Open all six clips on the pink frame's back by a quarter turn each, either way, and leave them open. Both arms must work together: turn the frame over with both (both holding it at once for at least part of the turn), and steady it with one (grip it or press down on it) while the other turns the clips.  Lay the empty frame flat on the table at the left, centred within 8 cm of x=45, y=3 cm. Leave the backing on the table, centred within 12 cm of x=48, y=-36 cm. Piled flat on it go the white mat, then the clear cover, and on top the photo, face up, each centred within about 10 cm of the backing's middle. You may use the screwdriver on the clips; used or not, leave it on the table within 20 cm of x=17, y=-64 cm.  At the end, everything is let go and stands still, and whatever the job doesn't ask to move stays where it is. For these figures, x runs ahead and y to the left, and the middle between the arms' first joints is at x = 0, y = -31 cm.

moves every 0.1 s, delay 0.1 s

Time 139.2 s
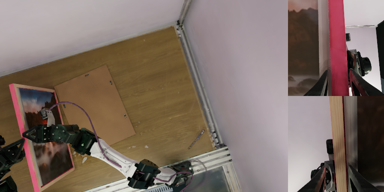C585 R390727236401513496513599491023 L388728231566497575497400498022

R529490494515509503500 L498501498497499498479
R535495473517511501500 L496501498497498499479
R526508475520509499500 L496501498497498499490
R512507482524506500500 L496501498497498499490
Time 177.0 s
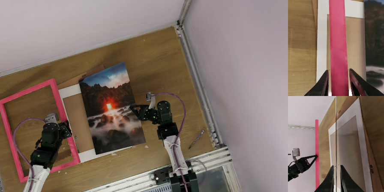C585 R484773263414537535541591507001 L402785245498586551593482533021

R448488492505500515500 L453524504502504508490
R459499495502500513500 L466527506502504509490
R470505498502501512500 L476530508502503510490
R483506503502501512500 L490532511501504510490
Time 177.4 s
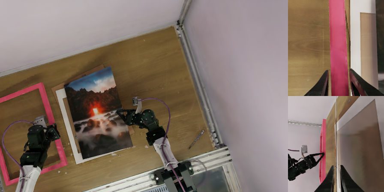C585 R469780259411531533535593507001 L388792242492587549594490532021

R490505505504501512500 L496536512500503510490
R493510503502500510500 L499537510499502509490
R494516500499499507500 L501536508498502509490
R495510498498499506500 L502526508499501507490
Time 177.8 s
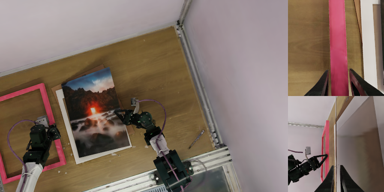C585 R468786260410525535529595508001 L388801242488587547595497530021

R496504497498498504500 L500517510501500505490
R497500496498498503500 L499512510502500504490
R498499497498498502500 L499510509501499504490
R498499497498498502500 L499511507500500503490
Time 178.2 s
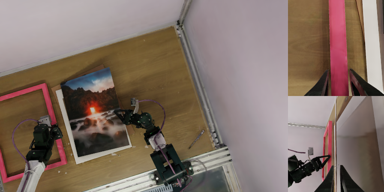C585 R468787260410524536528596507001 L388801242487587548596498529021

R498498497498498502500 L499511506500499503490
R498499497498498502500 L500512506
R498499497498498502500 L500511507
R498499497498498502500 L500512506
R497499497498498502500 L500511506
R498499497498498502500 L500511506
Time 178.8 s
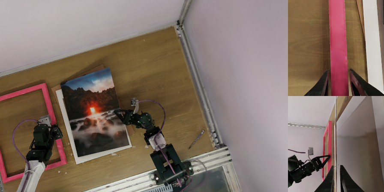C585 R468787260410523536528596507001 L388801242487587548596498529021

R498499497498498502500 L500511507
R498498497498498501500 L500512507
R498498498498498501500 L500511507
R498498498 L500511506
R498499498498498501500 L500511506
R498498498 L500512506
R498498498 L500512506
R498498498 L500512507
R498498498 L500512506
R498498498 L500511506
R498498498 L500511507
R498499498 L500512506
R498499498 L500511506
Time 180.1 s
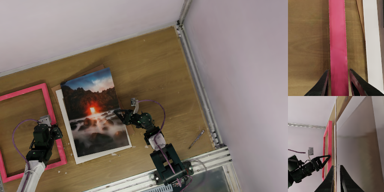C585 R467787260410523536527596507001 L388801242487587548596498529021

R498499498 L500512506
R498499498499498501535 L500514506
R498499498499498501535 L500516505499500503490
R505513500502499489528 L500517505498500503490
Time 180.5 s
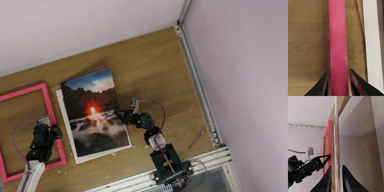C585 R468788259410525534528596504035 L388802242487587548596498529021

R512526503506499477500 L500519505498500503490
R514529506510499470500 L500519505498499503490
R513521511515499469500 L500518505498499503490
R511510513518498471500 L500515505
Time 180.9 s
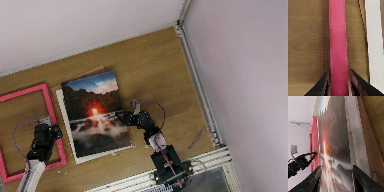C585 R471799257418547533551586505035 L388803242486587547596500529021

R510507511518497473500 L501514506
R515505511515497476500 L501514506
R519501514514498479500 L501514506
R528500513510499479500 L501513506
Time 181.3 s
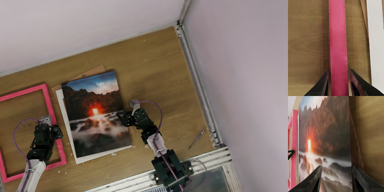C585 R473802257426558534565574515035 L388803242486587546596500529021

R537502511507500478500 L501513506
R537479518510500479500 L501513506
R536457525514501481500 L501513506
R523455524514500487500 L501513506
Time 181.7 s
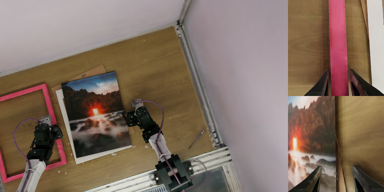C585 R482801259438570536578560517035 L388804242486587547596500529021

R513464519513499492500 L501512505
R509485510507500494500 L501509502
R508497506504500495500 L501507498
R505494509504500497500 L501507498
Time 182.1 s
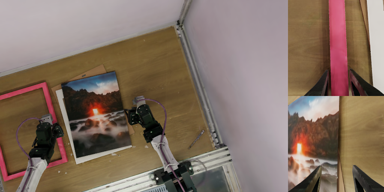C585 R484795262442571539581554522035 L388805244484586548596501530021

R504491511506500499500 L501506498
R503490512506501499500 L501507498
R502489512506501500500 L501507498
R502489513506501500500 L501507498
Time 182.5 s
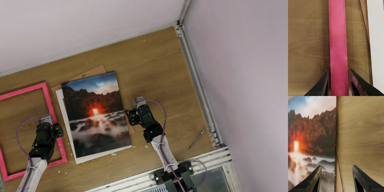C585 R485795261443572539582553522035 L388805244484586548596502530021

R502489513506501500500 L501506498
R502489512506501500500 L501507498
R502489512506501500500 L501506498
R502489513506501500500 L501506497
R502489513506501500500 L501506497
R502489513506501500500 L501507497
R502489512506501500500 L501507497
R502489512506501500500 L501506497
R502489512506500500500 L501506497
R502489512506500500500 L501506497
R501489512506500500500 L501507497
R501489511506500500500 L501507497
R500489511506500500500 L501506497
R500489511506501500500 L501506497
R500489511506501500500 L501506497
R500489511505501501500 L501506497
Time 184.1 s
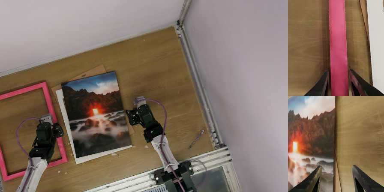C585 R485795262443572540582552522035 L388805244484586548596502530021

R501489511505501501500 L501506497
R500489511505500501500 L501506497
R510486502504500494500 L501505495497500499520
R521482495503499487500 L501504493497500500520
R528474491504499484500 L502490487496500500519
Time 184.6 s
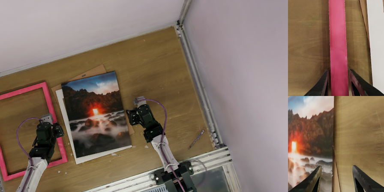C585 R487795260446575538584549521035 L387806244482586547595503530039

R530466490506498483500 L506475482497501499500
R531466490506498483500 L505459473498502497500
R532470489505499481500 L503443469500503497500
R533473488504499481500 L492440455501503496500
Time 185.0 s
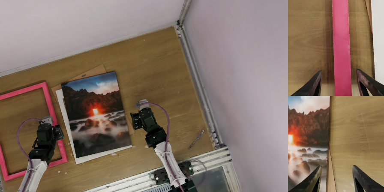C585 R495785256458581541590534526035 L388795239481587546596505529040

R534473487504499481500 L484450440498503496500
R534472487504499481500 L478464427494503495500
R533471487504499481500 L476472421492504494500
R533470487504499481500 L480473423492505493500
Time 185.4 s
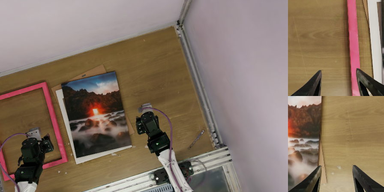C585 R502779252468585542594521527035 L379781224479586547595506530040

R533470487504499481500 L484473425493507492500
R531469488504499482500 L482470430495504492500
R528468490505499484500 L480469434498502493500
R520476494505499488500 L491480454498503493500
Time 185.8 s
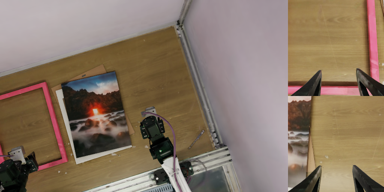C585 R509771249481587544596507528035 L368770204479587545594506533040

R513484496504499492500 L504487475500505493500
R508492499503499495500 L514494493501507493500
R504493501503499497500 L516498499501506493500
R503492503503499498500 L513496500502504494500
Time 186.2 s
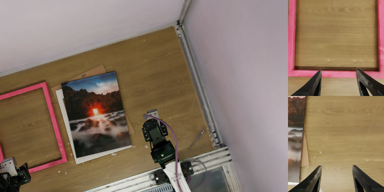C585 R512769247485588545596502529035 L365768198480588543594506533040

R502492504503500498500 L512496501503504494500
R502492504504500498500 L511495501503503494500
R502491504504500499500 L511495502503503494500
R501491505504500499500 L511495502503503494500
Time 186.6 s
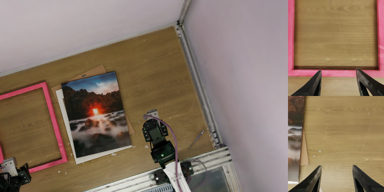C585 R512769247485589544596501529035 L366768197480588542594506532040

R501491505504500499500 L511495502503503494500
R501491505504500499500 L511495502503503494500
R501491505504500499500 L511495502503503494500
R501491505504500499500 L511495502503503494500
R501491505504500499500 L509495502503503495500
R501492504504500499500 L507495502503502496500
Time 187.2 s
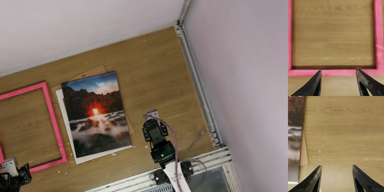C585 R513768247486588545596501529035 L367768198483589543595503531040

R500493503503499499500 L504497501502501498500
R500496502 L503497500
R500496502 L502497500
R500497501 L501497500
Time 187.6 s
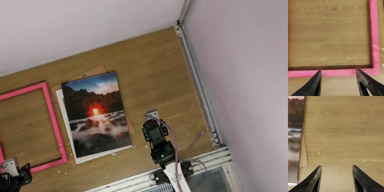C585 R513767248486588546596499530035 L368768198485589544595501530040

R500498501 L501497500
R500498501 L501497500
L501497500
L501497500
R500498501 L501497500
L501497500
L501497500
hold
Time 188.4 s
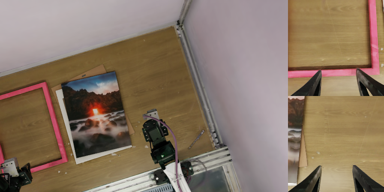C585 R513767248486587547595499530035 L368767198485588545596501530040

hold
hold
hold
hold
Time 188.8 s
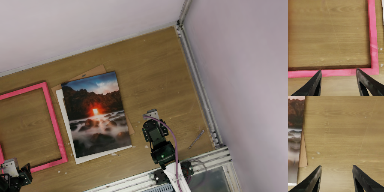C585 R513767248486587547595499530035 L368767198485588545596501529040

hold
hold
hold
hold
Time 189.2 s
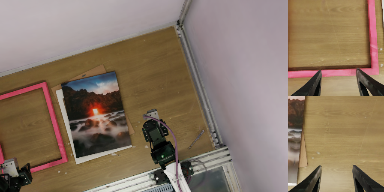C585 R513767248486587547595499530035 L368767198485588545596501529040

hold
hold
hold
hold
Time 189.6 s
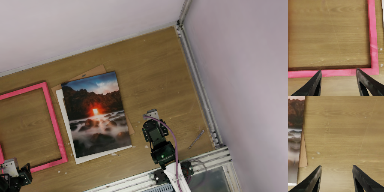C585 R513767248486587547595499530035 L368767198485588545596501529040

done
